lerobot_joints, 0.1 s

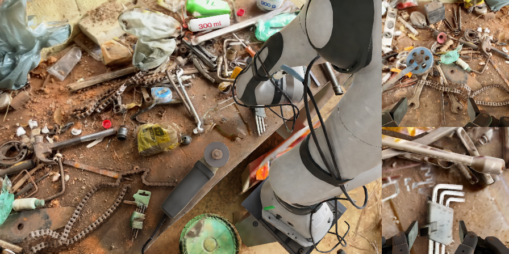R joints -26 7 -8 -167 7 174 -4, 268 -513 29, 0 0 -100, -60 -80 0, 65. L joints 9 -63 5 -164 -2 127 10, 345 384 396, 46 0 -89, 4 -100 2, 89. Camera 69 9 970, 30 -28 -91, -68 -73 0
{"right_j1.pos": -26.3, "right_j2.pos": 7.4, "right_j3.pos": -7.5, "right_j4.pos": -166.8, "right_j5.pos": 6.6, "right_j6.pos": 173.7, "right_j7.pos": -4.1, "right_grip.pos": 72, "left_j1.pos": 8.8, "left_j2.pos": -63.4, "left_j3.pos": 4.6, "left_j4.pos": -163.7, "left_j5.pos": -2.0, "left_j6.pos": 127.3, "left_j7.pos": 9.7, "left_grip.pos": 100}

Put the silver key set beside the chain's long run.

{"right_j1.pos": -29.9, "right_j2.pos": 11.7, "right_j3.pos": -3.9, "right_j4.pos": -164.7, "right_j5.pos": 9.6, "right_j6.pos": 175.8, "right_j7.pos": -7.6, "right_grip.pos": 72, "left_j1.pos": 8.8, "left_j2.pos": -63.4, "left_j3.pos": 4.6, "left_j4.pos": -163.7, "left_j5.pos": -2.0, "left_j6.pos": 127.3, "left_j7.pos": 9.7, "left_grip.pos": 100}
